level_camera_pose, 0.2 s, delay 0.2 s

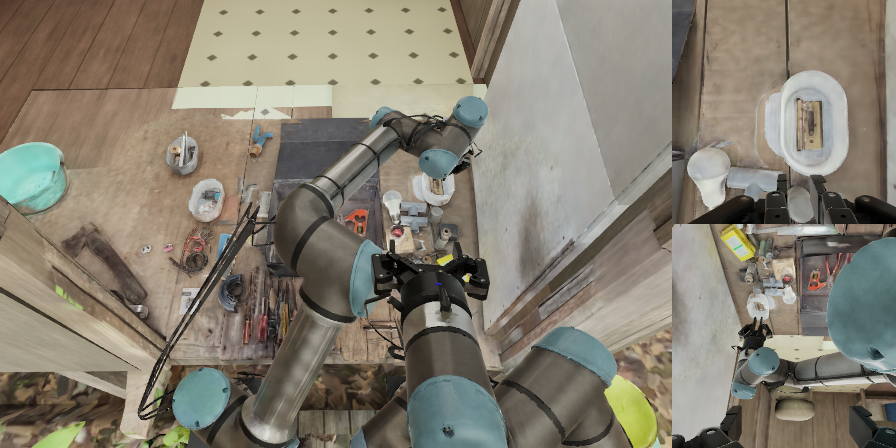R 124 520 291, 10 50 86, -100 5 8, 87. L 296 930 759, 0 98 20, 100 0 -2, 22. Camera 1086, -1 84 54, 100 1 0
R531630323510550586400505508087 L574733440500598520600500498022

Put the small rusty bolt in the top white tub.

L572729435500598520600500498022
